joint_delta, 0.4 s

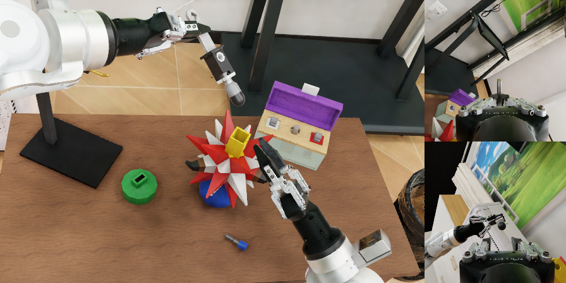R joints -66 46 -24 109 66 46 -17, 399 -24 579, 70 54 47, 71 -47 -52, 38. L joints 12 -25 22 -105 -136 34 -6, 548 66 683, 47 -84 -26, -33 -44 84, 7. Camera 3 199 1130, 58 -21 -79, -13 -98 16

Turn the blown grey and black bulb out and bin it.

R477581565473490453470501 L500500500500500500500493
